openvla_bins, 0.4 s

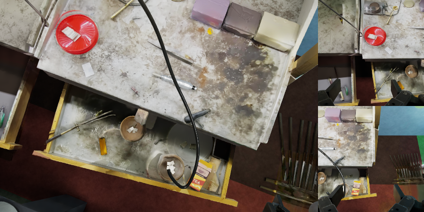R 260 188 544, 19 -24 95, 94 32 -10, 88. L -416 -59 615, 14 -23 96, 93 35 -5, 88. Camera 968, 0 -23 -97

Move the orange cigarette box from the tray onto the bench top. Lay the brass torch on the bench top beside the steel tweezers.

129 130 157 114 122 135 255 134 131 153 119 125 145 255
